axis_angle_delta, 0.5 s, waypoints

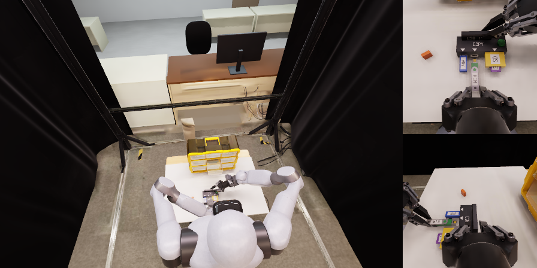R 415 -11 52, 2 76 -65, 100 -2 0, 20. L 287 16 19, 42 0 -91, 1 -100 0, 18. Camera -80 74 1383, 63 -3 -78, -9 -100 -3

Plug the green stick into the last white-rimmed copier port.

right position: -0.1 0.3 -0.5; rotation: -0.41 0.91 0.09 0.3; gripper: 0.3
left position: 0.3 0.0 0.1; rotation: -0.25 -0.95 0.21 0.1; gripper: 0.3
